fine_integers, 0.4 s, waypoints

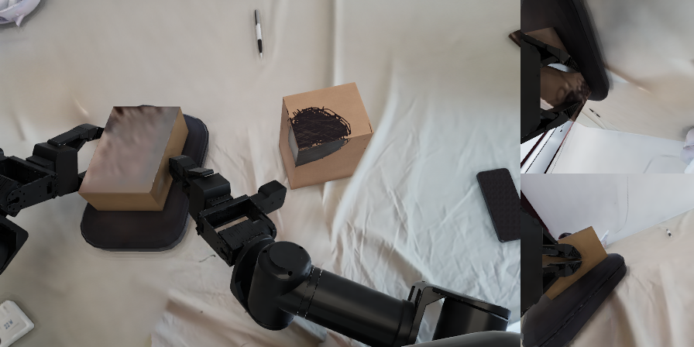R 518 121 129, 84 41 -35, -48 25 -84, 5. L 580 249 128, 49 -55 -68, 63 -31 71, 66. Camera 151 45 904, 37 -9 -92, -23 -97 0
51828,12089,12945,-13882,13767,-4408,459,58041,24904,12766,20434,11167,2335,6629

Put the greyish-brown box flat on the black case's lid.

52015,13329,13117,-13950,13449,-4329,469,57961,23688,12049,20448,10881,2113,6585
